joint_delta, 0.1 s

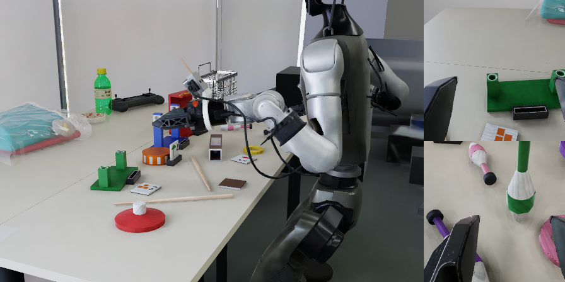R joints 39 -21 -34 -16 34 7 36, 168 -318 52, 94 5 -33, 4 -100 -5, 48. L joints 2 20 27 -50 -30 56 8, 298 262 154, 97 19 -18, 18 -98 -4, 67. Camera -159 1178 400, 34 -90 -27, -93 -35 0

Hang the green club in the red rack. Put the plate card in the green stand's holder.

R497510505506475487478499 L541468455437507509536499
